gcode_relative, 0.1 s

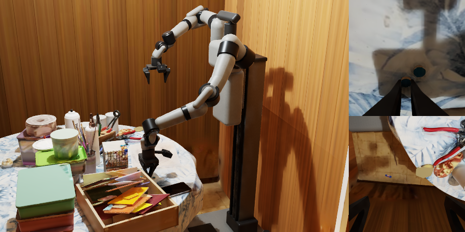R 284 -266 314, 0 0 -100, 100 1 0, 89. L 466 210 15, 0 -1 -100, -8 100 -1, 11. Camera 876 1781 889, -30 -89 -34, -95 32 0

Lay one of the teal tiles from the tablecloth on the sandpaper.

T2 G91 G1 X-2.9 Y-5.9 Z9.8 A0.2 B0.1 C0.0 S4.2
